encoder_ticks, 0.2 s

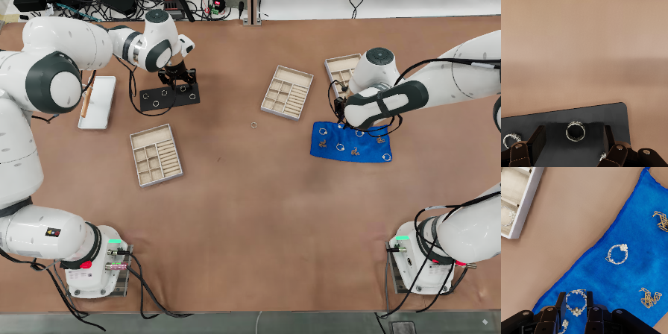R joints 22 12 2 -142 -3 155 83, 427 -324 53, -1 -1 -100, -83 -56 1, 27. L joints -10 42 -13 -99 14 139 -30, 622 294 16, 0 0 -100, 1 -100 0, 67. Camera -113 14 1035, 35 1 -93, -1 -100 -1
2301,2189,2073,429,2013,3814,2993,27,1939,2524,1905,926,2211,3634,1705,67

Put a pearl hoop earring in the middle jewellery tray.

2332,2236,2106,561,2004,3729,2943,0,1939,2524,1905,926,2211,3634,1705,68
